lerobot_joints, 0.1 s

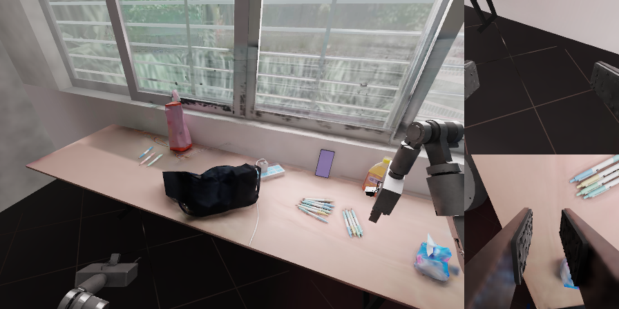R joints 159 -63 -105 -65 31 130 -51, 555 -480 208, 0 0 -100, 79 -61 0, 21. L joints -81 -89 104 -102 17 46 -20, 558 419 -47, 75 0 -67, 0 -100 -1, 94. Torso joints 310. Base. Head 0 34. Camera 57 1 791, 83 -1 -55, -1 -100 0
{"right_j1.pos": 158.6, "right_j2.pos": -63.3, "right_j3.pos": -104.7, "right_j4.pos": -65.0, "right_j5.pos": 31.2, "right_j6.pos": 129.8, "right_j7.pos": -50.8, "right_grip.pos": 23, "left_j1.pos": -80.6, "left_j2.pos": -89.2, "left_j3.pos": 104.4, "left_j4.pos": -101.6, "left_j5.pos": 16.7, "left_j6.pos": 46.0, "left_j7.pos": -19.8, "left_grip.pos": 100, "t1.pos": 310.4, "forward.pos": 0.0, "left.pos": 0.0, "turn_left.pos": 0.0, "pan.pos": 0.0, "tilt.pos": 33.7}

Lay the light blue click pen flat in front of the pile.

{"right_j1.pos": 158.7, "right_j2.pos": -63.3, "right_j3.pos": -104.7, "right_j4.pos": -65.0, "right_j5.pos": 31.3, "right_j6.pos": 129.8, "right_j7.pos": -50.7, "right_grip.pos": 23, "left_j1.pos": -80.6, "left_j2.pos": -89.2, "left_j3.pos": 104.4, "left_j4.pos": -101.6, "left_j5.pos": 16.7, "left_j6.pos": 46.0, "left_j7.pos": -19.8, "left_grip.pos": 100, "t1.pos": 310.4, "forward.pos": 9.9, "left.pos": -0.1, "turn_left.pos": 1.0, "pan.pos": 0.0, "tilt.pos": 33.7}
